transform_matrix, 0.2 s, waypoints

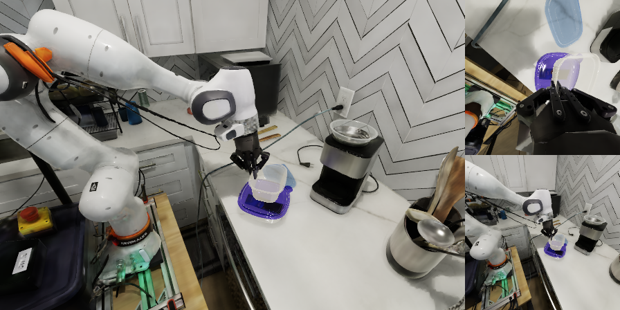R 405 -111 133, 13 -14 -98, 68 -70 19, 8. Camera 107 -560 593, 36 73 -58, 89 -46 -2
matrix: 0.717 0.684 0.132 0.405 0.697 -0.703 -0.144 -0.111 -0.006 0.195 -0.981 0.133; gripper: 0.008

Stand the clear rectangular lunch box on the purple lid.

matrix: 0.758 0.641 0.124 0.396 0.653 -0.744 -0.145 -0.113 -0.001 0.191 -0.982 0.125; gripper: 0.000
